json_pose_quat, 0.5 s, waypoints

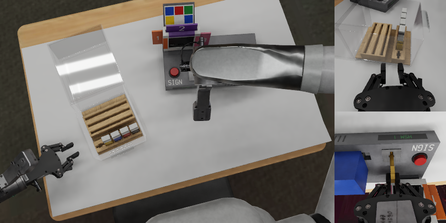R 452 -144 91, 32 -8 -94, 22 98 0, 7. L 324 235 66, 30 -89 -34, -95 -32 0, 22. Camera 116 32 1058, 24 -7 -97, -27 -96 0
{"right": {"position": [0.452, -0.144, 0.091], "rotation": [0.167, 0.108, 0.980, -0.020], "gripper": 0.007}, "left": {"position": [0.324, 0.235, 0.066], "rotation": [0.334, 0.666, -0.476, 0.467], "gripper": 0.022}}

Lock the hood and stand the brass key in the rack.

{"right": {"position": [0.451, -0.146, 0.127], "rotation": [0.167, 0.104, 0.980, -0.021], "gripper": 0.000}, "left": {"rotation": [0.333, 0.665, -0.478, 0.467]}}
